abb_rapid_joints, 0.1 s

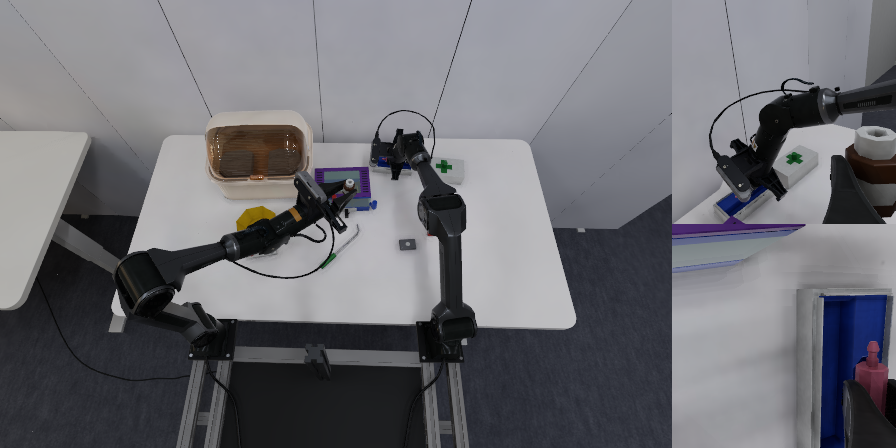R joints 9 140 -119 -1 45 -76, 584 -210 80, 43 10 -90, 90 -11 42, 14. L joints -50 85 -47 8 -31 -3, 286 -54 357, 59 -81 -5, -81 -59 -4, 26. Camera -175 -42 1079, 45 2 -89, 1 -100 -2
T_ROB_R: MoveAbsJ [9.3,140.3,-119.4,-1.1,45.4,-75.8], vmax, fine, tool0;
T_ROB_R: g_MoveTo 14.3;
T_ROB_L: MoveAbsJ [-50.4,85.0,-47.4,7.7,-31.0,-2.8], vmax, fine, tool0;
T_ROB_L: g_MoveTo 25.7;

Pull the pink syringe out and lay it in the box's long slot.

T_ROB_R: MoveAbsJ [9.2,140.3,-119.4,-1.1,45.3,-75.8], vmax, fine, tool0;
T_ROB_R: g_MoveTo 0.0;
T_ROB_L: g_MoveTo 0.0;
